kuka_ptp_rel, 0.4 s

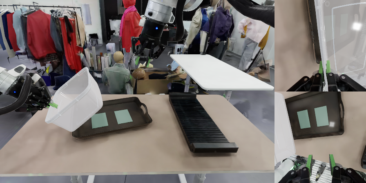R joints 17 0 18 -95 11 107 26, 485 -28 478, 7 26 -96, 16 -96 -25, 41. L joints -9 -15 24 -144 -48 119 25, 454 362 281, 17 -71 -68, 26 -64 73, 9. Camera -128 7 662, 89 -3 -46, -2 -100 2

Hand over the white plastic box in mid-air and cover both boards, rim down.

R: PTP_REL {A1 -0.53, A2 -0.89, A3 -0.79, A4 5.16, A5 4.80, A6 -7.37, A7 1.78}
R: GRIP(25.1)
L: PTP_REL {A1 -7.36, A2 5.17, A3 -0.51, A4 -1.90, A5 -19.34, A6 -2.74, A7 13.51}
L: GRIP(0.3)
